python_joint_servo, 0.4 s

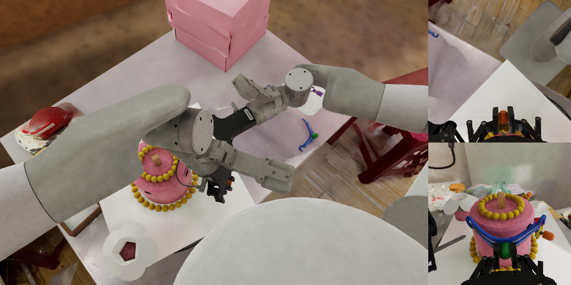R joints 71 68 -92 -104 71 -11 51, 360 -59 301, 0 98 -17, 100 0 0, 16. L joints -117 19 100 -108 -52 33 -62, 249 -69 315, -15 -28 -95, -71 70 -9, 13. Camera 108 37 897, 37 -19 -91, -47 -89 0
right.servo_j([1.242, 1.181, -1.597, -1.810, 1.238, -0.184, 0.889])
right.gripper.move(0.016)
left.servo_j([-2.045, 0.329, 1.741, -1.887, -0.910, 0.574, -1.074])
left.gripper.move(0.013)

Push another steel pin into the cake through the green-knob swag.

right.servo_j([1.232, 1.160, -1.602, -1.822, 1.224, -0.184, 0.843])
right.gripper.move(0.000)
left.servo_j([-2.044, 0.327, 1.745, -1.884, -0.908, 0.572, -1.076])
left.gripper.move(0.000)
